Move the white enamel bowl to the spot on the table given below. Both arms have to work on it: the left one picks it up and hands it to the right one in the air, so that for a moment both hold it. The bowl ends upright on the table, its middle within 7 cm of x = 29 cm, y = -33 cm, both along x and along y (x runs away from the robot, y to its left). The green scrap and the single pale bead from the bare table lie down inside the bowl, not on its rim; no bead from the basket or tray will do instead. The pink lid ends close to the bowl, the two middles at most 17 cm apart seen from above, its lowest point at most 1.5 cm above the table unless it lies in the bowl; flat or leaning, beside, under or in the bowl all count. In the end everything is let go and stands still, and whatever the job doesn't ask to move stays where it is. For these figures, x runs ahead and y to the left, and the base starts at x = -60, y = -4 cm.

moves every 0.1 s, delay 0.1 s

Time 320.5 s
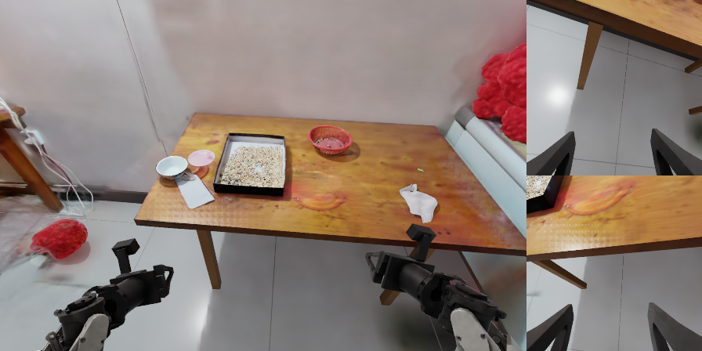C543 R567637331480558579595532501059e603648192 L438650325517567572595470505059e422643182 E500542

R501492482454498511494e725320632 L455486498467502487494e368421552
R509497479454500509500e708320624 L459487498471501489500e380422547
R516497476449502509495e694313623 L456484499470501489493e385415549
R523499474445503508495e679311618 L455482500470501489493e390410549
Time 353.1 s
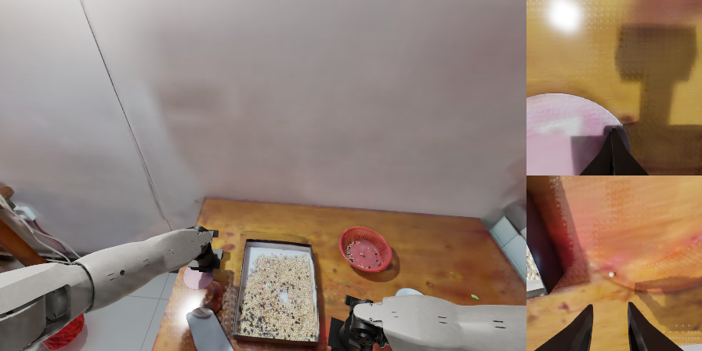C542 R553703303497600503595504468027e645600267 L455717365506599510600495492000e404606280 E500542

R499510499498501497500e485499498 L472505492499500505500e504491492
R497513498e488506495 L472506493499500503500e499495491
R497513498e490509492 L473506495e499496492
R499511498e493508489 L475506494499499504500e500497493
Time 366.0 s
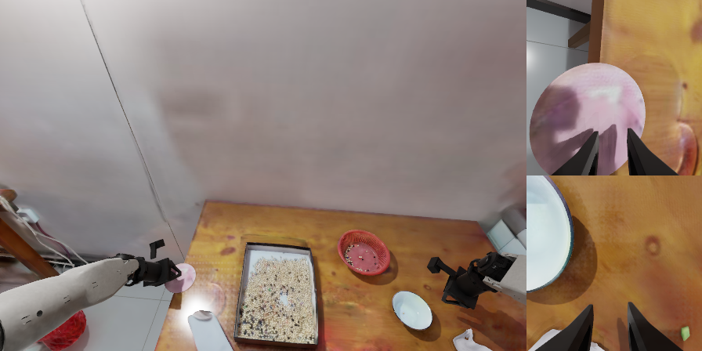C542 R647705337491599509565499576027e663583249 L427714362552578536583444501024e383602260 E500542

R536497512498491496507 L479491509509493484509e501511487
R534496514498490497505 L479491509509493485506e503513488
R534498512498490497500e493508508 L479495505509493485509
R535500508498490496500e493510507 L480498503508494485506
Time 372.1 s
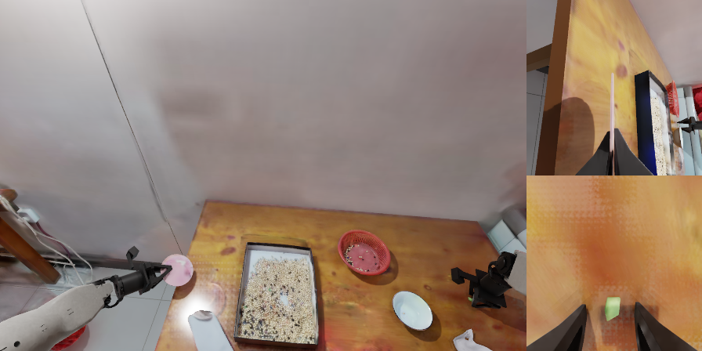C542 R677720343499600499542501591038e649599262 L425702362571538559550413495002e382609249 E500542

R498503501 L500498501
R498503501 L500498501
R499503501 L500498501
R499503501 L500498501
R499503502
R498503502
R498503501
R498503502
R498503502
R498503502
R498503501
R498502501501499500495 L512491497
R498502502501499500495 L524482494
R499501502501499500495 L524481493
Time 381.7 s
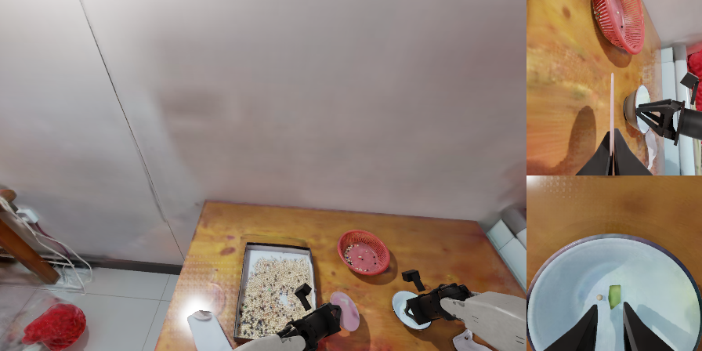C542 R616714332491597524596502527020e660598239 L559697328573542555550414499002e430644245 E500542

R505474501503504500500 L543497486499501498500
R505472501504504500500 L542497486
R513477496504505500500 L541501488
R519482491503506500500 L540504490499501499500
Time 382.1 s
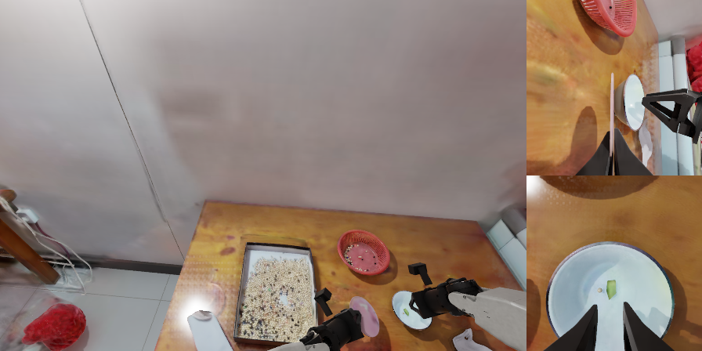C542 R618703334492595530598502521020e664592236 L575697324573541554549413499002e442647243 E500542

R522485490503506499500 L538506490
R525486490503505499500 L528516492e531505492
R525486491504505500500 L517526496e527505490
R524488491503505500500 L509534495
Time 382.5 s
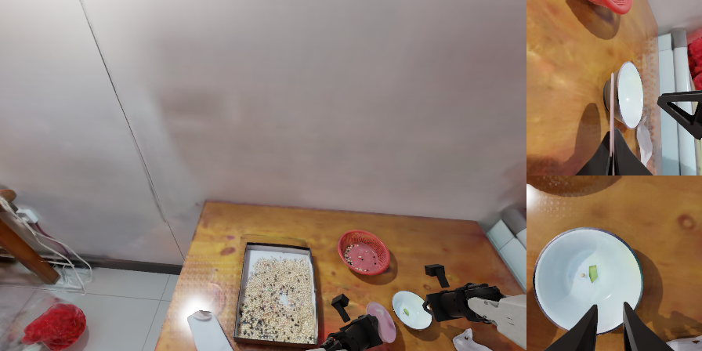C542 R626698330494594535599501513020e668585231 L584703323573540555548413499002e452649242 E500542

R529488488503505500500 L505525494
R532486487504506500500 L505512496
R536483486505507500500 L507503498
R538483485505508499500 L508503498
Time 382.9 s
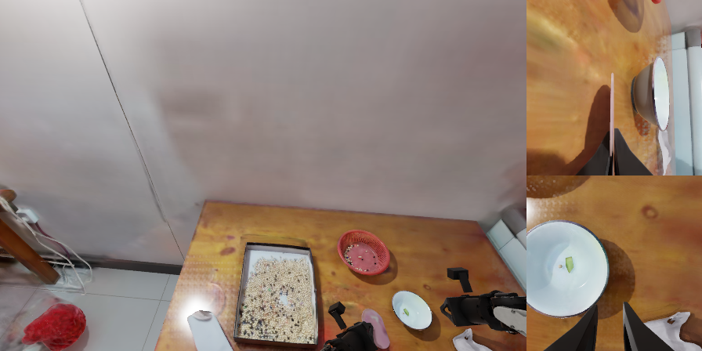C542 R635695327496592539600501506020e671578227 L584713321573542554550413501002e456650241 E500542

R524489491503504499500 L506501499500501499516
R509496495 L504499499500501500516
L503498499500501500512
R496500500 L504497499
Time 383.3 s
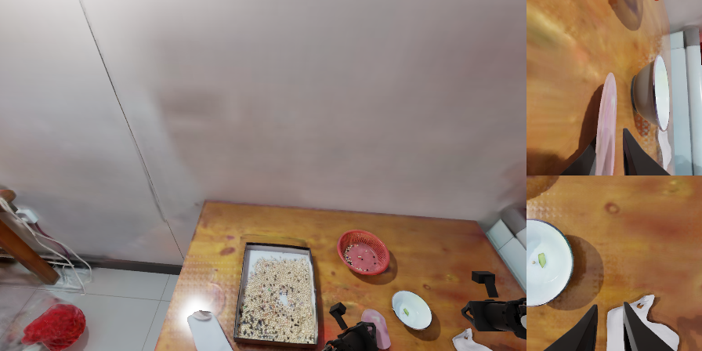C542 R644691324500590543600500501020e673571223 L584714322573541554549413500016e458650241 E500542

R497500500 L504497499
R497500500 L504497499
R498500500 L504497499
L503500500
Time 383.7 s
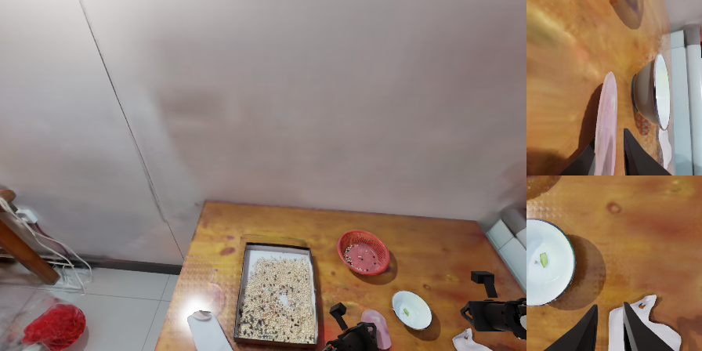C542 R644691324499590543600501501020e673571223 L585714321573542554549413500016e458650241 E500542

L502502500
L497505501
L493506500
L486506501
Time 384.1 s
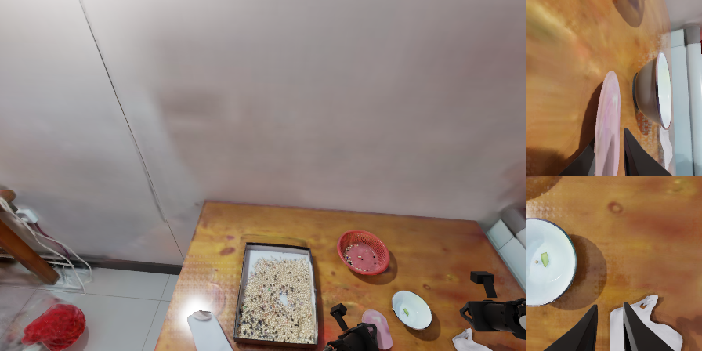C542 R643691323499590543600501501020e673571223 L585715321574541553549413500016e458650241 E500542

L481506500
L476505501e484501491
L476503499e483501490
L479487497
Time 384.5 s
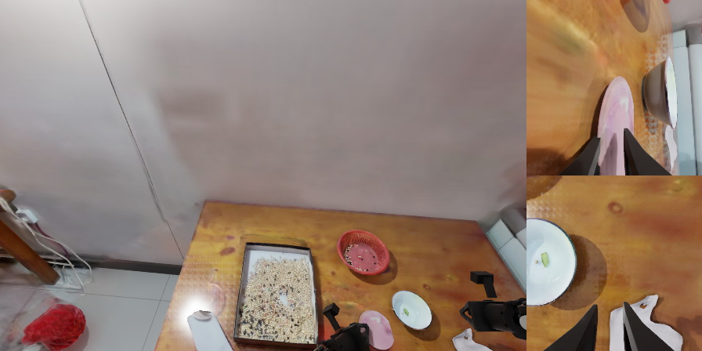C542 R643691324499590543600501501020e673571223 L579716322574541554549413499016e454650240 E500542

L481474496
L486476498
L486477500
L487479500
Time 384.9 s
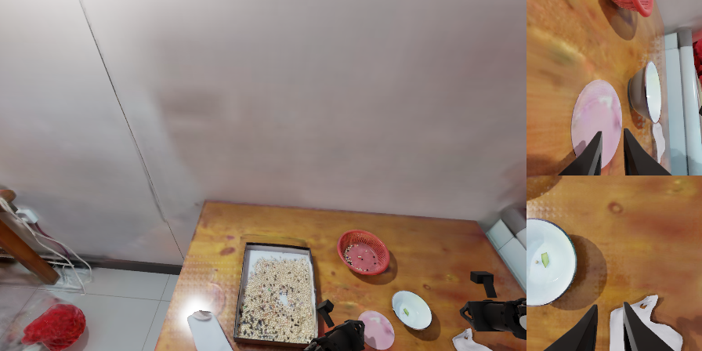C542 R643691324499590543600501501020e673571223 L573708321574542553550413499016e445649237 E500542

L489475498e484498492
L491486500e492499492
L493490498
L496491495
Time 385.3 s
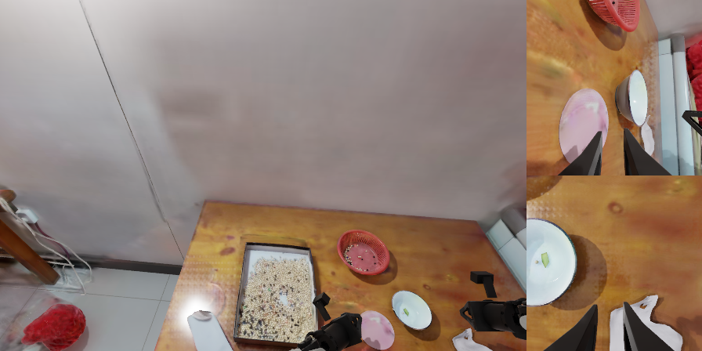C542 R643691324499590543600501501020e673571223 L570700322574540554549413499016e442649236 E500542

L495489496
L496490498
L496492499
L495493499
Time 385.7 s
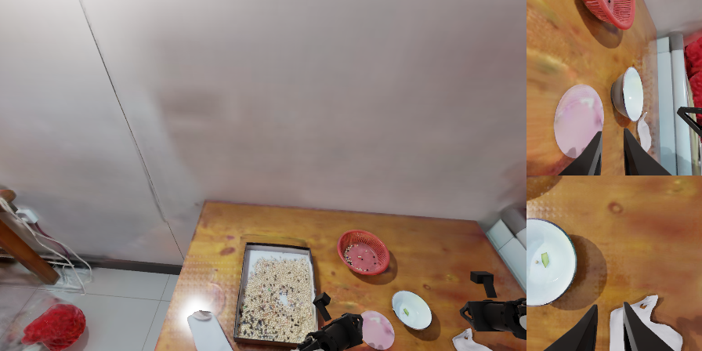C542 R643691324499590543600501501020e673571223 L570696321574541553549413499016e439649236 E500542

L495493500
L495493500
L496495500
L497497500
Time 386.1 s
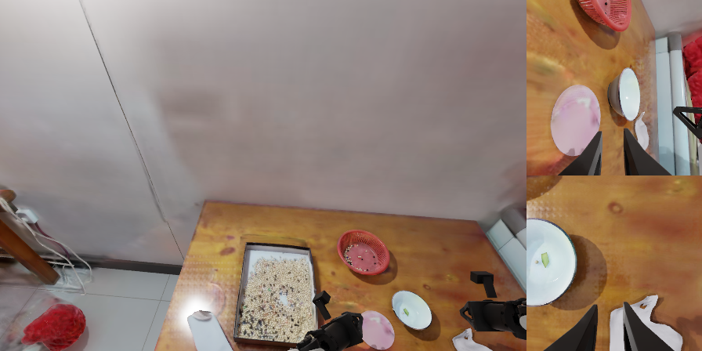C542 R643691324499590543600501501020e673571223 L569694321574541553549413498016e438648236 E500542

L497499500
L497500500
L497500500
L497500500
L497500500
L497500500
hold
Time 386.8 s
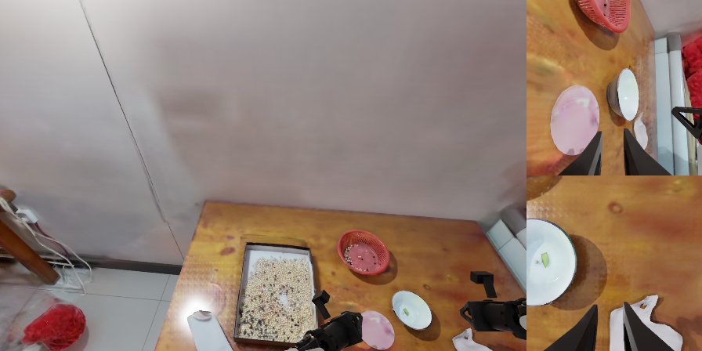C542 R643691324499590543600501501020e673571223 L569693321574541553549413499016e438648236 E500542

hold
hold
hold
hold
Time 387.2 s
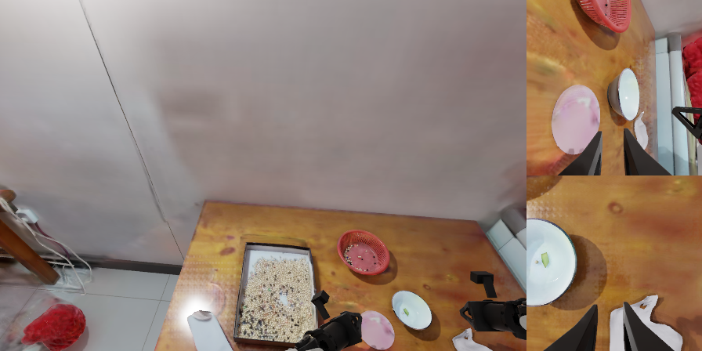C542 R643691324499590543600501501020e673571223 L568693321574541553549413499016e438648236 E500542

hold
hold
hold
hold
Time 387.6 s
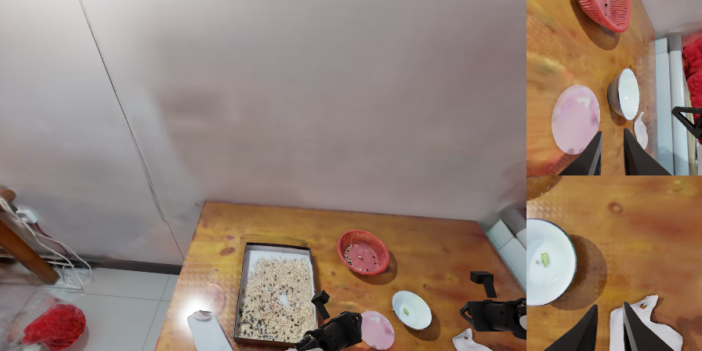C542 R643691324499590543600501501020e673571223 L568693321574541553549413499016e438648236 E500542

hold
hold
hold
hold
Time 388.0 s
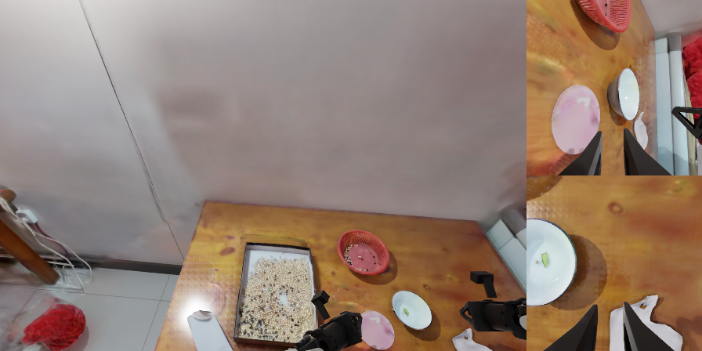C542 R643691324499590543600501501020e673571223 L568693321574541553549413499016e437648236 E500542

done
